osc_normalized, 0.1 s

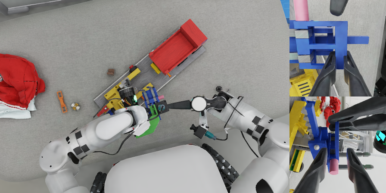R 233 -75 139, 15 97 -20, -3 21 98, 21. L 231 -26 134, 6 -50 -87, -99 -12 0, 9. Camera 204 9 1023, 9 -3 -100, -22 -97 1

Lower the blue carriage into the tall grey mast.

[0.002, 0.006, -0.003, 0.000, 0.000, 0.000, -0.05, 0.000, 0.000, 0.000, 0.000, 0.000, 0.000, 1.00]
